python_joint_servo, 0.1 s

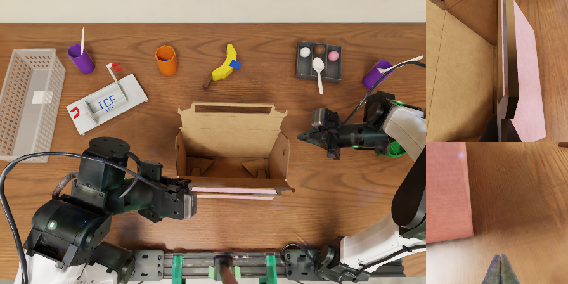R joints -17 106 62 -56 -56 -102, 312 -205 98, 16 82 -55, 98 -20 -2, 0. L joints -22 46 47 -51 36 69, 169 85 227, 29 -72 -63, -90 3 -44, 3. Camera 61 33 788, 33 -1 -94, 0 -100 1
right.servo_j([-0.298, 1.852, 1.091, -0.980, -0.982, -1.775])
right.gripper.move(0.000)
left.servo_j([-0.376, 0.797, 0.818, -0.888, 0.626, 1.212])
left.gripper.move(0.003)

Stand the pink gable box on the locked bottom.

left.servo_j([-0.503, 0.612, 0.725, -0.843, 0.467, 1.114])
left.gripper.move(0.000)
